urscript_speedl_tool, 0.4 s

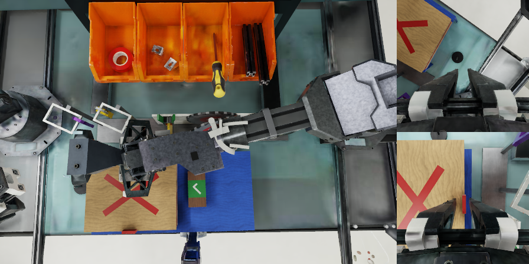R -148 536 23, -42 91 -1, -2 0 100, 23. L -332 444 -72, 15 97 -21, -82 0 -57, 16. Camera 682, 2 99 16, 100 -2 0

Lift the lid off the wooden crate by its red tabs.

speedl(in_tool([-0.001, 0.000, -0.003, 0.00, 0.00, 0.00]), a=5) # right
rq_move(255) # right
speedl(in_tool([0.000, 0.000, 0.000, 0.00, 0.00, 0.00]), a=5) # left
rq_move(182) # left
